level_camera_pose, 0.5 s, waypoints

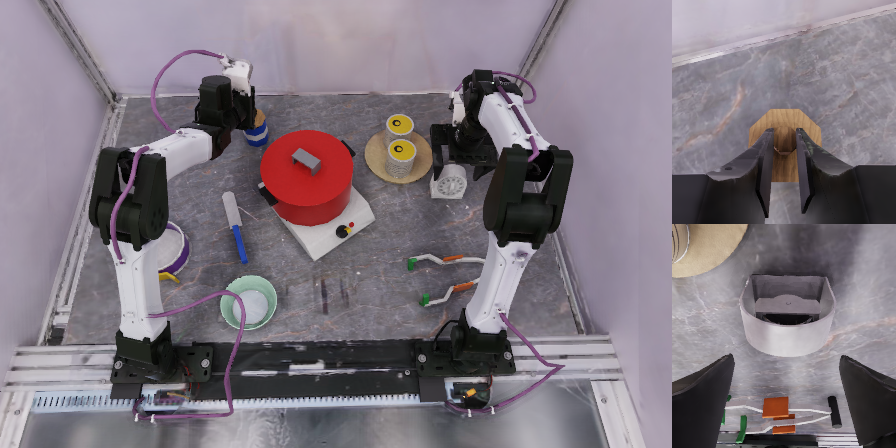R 293 807 565, -2 99 16, 100 2 -2, 87. L -207 787 740, 21 41 89, 97 0 -24, 19. Camera 903, 1 88 47, 100 -1 0
R573702391498599516600502498087 L448697435521541589597500476019

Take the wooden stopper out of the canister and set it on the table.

L448687435521535591597501477000
